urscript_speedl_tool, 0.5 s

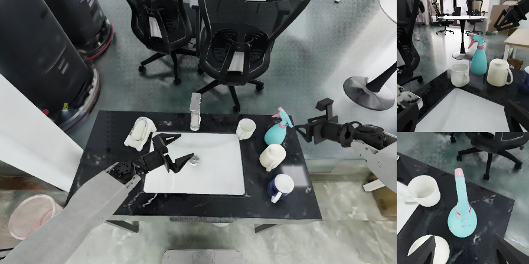R 403 587 406, -32 65 68, 90 -1 44, 59. L -35 608 325, 86 5 51, 51 0 -86, 88. Base. Head 0 58. Camera 814, 2 85 53, 100 -2 0

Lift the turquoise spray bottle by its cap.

speedl(in_tool([0.000, 0.008, 0.094, 0.21, -0.01, -0.16]), a=5) # right
rq_move(84) # right
speedl(in_tool([0.000, 0.000, 0.000, 0.00, 0.00, 0.00]), a=5) # left
rq_move(1) # left
set_base([0.000, 0.000, 0.000])
set_head([0.00, 0.00])
